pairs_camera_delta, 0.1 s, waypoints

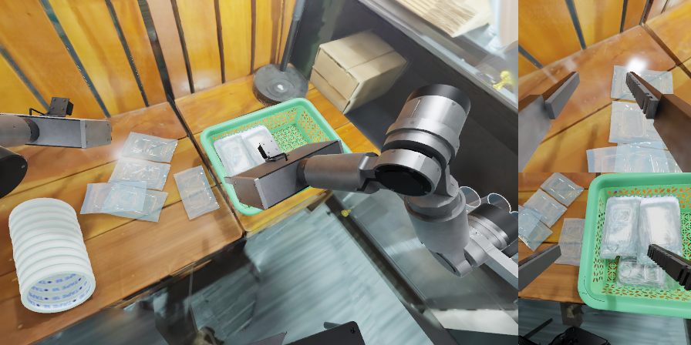R -18 -4 487, -49 -2 87, 81 -37 45, 92. L -357 -95 521, -10 -20 98, 99 6 11, 50. Camera 559, 12 -48 -87

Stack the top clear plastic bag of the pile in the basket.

R: position x=-33 y=+5 z=+3 rotation rx=-0.6 ry=+2.8 rz=+3.9 | L: position x=+0 y=+0 z=+0 rotation rx=-0.1 ry=-0.2 rz=+0.3
